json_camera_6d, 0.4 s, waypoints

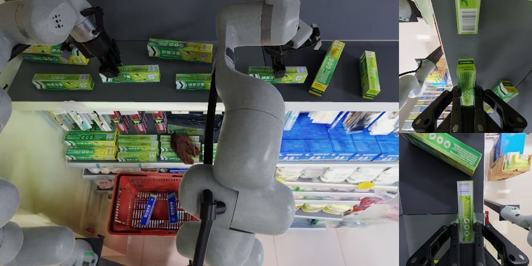R 253 -191 844, 26 49 83, 0 86 -51, 32. L -254 -192 842, 26 49 83, -2 -86 51, 30. Camera 1175, 0 -51 -86
{"right": {"position": [0.253, -0.191, 0.844], "rotation": [0.967, -0.131, -0.219, 0.002, 0.862, -0.507], "gripper": 0.032}, "left": {"position": [-0.254, -0.192, 0.842], "rotation": [-0.966, 0.149, 0.212, -0.020, -0.858, 0.512], "gripper": 0.030}}

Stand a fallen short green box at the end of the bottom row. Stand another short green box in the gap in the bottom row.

{"right": {"position": [0.253, -0.191, 0.844], "rotation": [0.967, -0.131, -0.219, 0.002, 0.862, -0.507], "gripper": 0.000}, "left": {"position": [-0.253, -0.193, 0.845], "rotation": [-0.965, 0.139, 0.221, -0.006, -0.858, 0.514], "gripper": 0.000}}
